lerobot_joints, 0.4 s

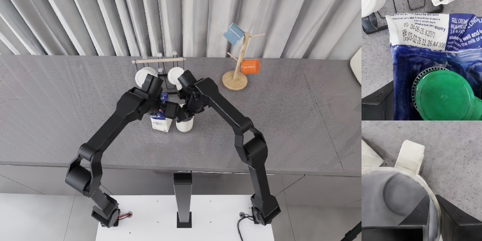R joints 34 123 121 -71 1 5, 400 -34 75, 25 14 -96, 48 -88 -1, 4. L joints -31 96 94 -53 -8 -11, 383 101 151, 56 -17 -81, -29 -96 0, 57. Camera -136 3 870, 53 1 -85, -1 -100 -2
{"right_j1.pos": 33.7, "right_j2.pos": 123.4, "right_j3.pos": 120.5, "right_j4.pos": -70.6, "right_j5.pos": 1.1, "right_j6.pos": 5.1, "right_grip.pos": 5, "left_j1.pos": -30.6, "left_j2.pos": 96.3, "left_j3.pos": 94.3, "left_j4.pos": -53.4, "left_j5.pos": -7.7, "left_j6.pos": -11.2, "left_grip.pos": 66}

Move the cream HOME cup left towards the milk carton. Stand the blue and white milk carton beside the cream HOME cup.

{"right_j1.pos": 33.9, "right_j2.pos": 123.3, "right_j3.pos": 119.1, "right_j4.pos": -69.2, "right_j5.pos": 1.2, "right_j6.pos": 5.3, "right_grip.pos": 1, "left_j1.pos": -30.8, "left_j2.pos": 96.2, "left_j3.pos": 93.0, "left_j4.pos": -52.1, "left_j5.pos": -7.7, "left_j6.pos": -11.3, "left_grip.pos": 62}
